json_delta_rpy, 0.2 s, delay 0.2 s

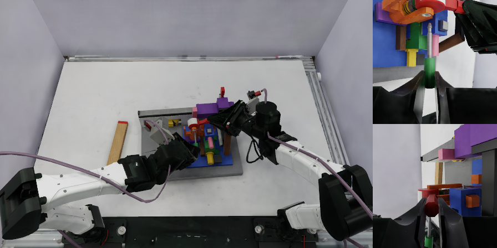R 318 -80 182, 64 71 -30, -1 -38 -92, 16. L 211 -15 173, 76 -42 -48, 8 -68 73, 14. Camera -168 9 954, 52 0 -86, -1 -100 0

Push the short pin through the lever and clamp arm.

{"right": {"grip": 0.00}, "left": {"position": {"x": -0.3, "y": -0.3, "z": 0.2}, "grip": 0.00}}
